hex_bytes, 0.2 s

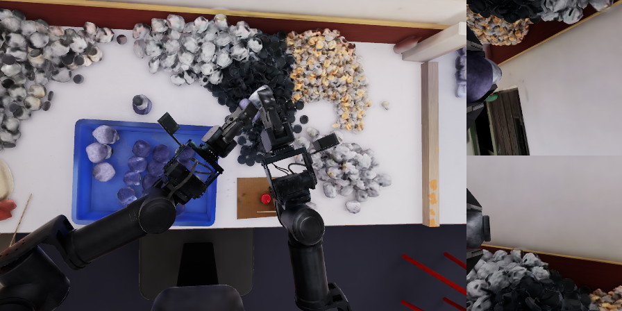R 144 626 118, -30 17 94, 6 99 -15, 40. L 108 619 89, 68 4 74, 15 -98 -9, 56. Camera 854, 12 99 -2, 99 -12 0

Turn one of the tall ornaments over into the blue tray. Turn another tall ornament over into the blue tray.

800800800800800800B3C8008008008008008008CE
